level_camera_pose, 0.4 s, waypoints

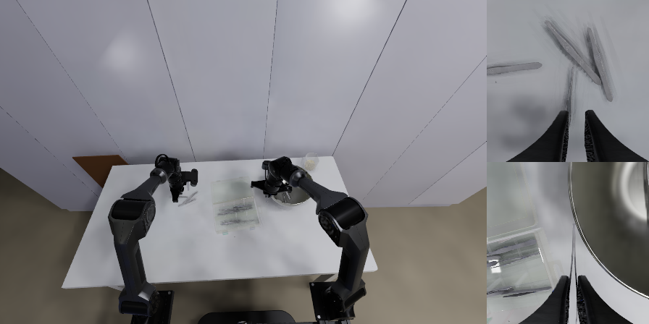R 91 791 457, -12 99 9, 99 12 -9, 6. L -297 835 503, -10 99 9, 8 10 -99, 11. Camera 913, -1 78 62, 100 1 0
R523698364488599509599512491006 L426709376490599509508510401011

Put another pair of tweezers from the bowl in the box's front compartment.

R513697358486599510590517459000 L418713379498600501499501400010
